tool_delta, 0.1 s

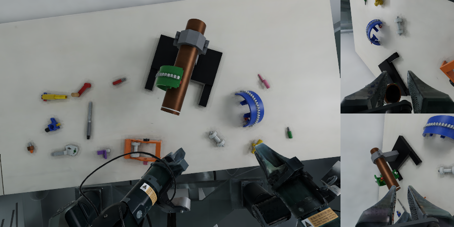R 207 401 -79, -32 66 68, 28 75 -60, 22. L 12 494 -108, 51 74 43, -63 67 -40, 37. Camera 696, -1 100 2, 100 1 0

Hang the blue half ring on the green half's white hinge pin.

R500500500500500500501 L474537490488490502501
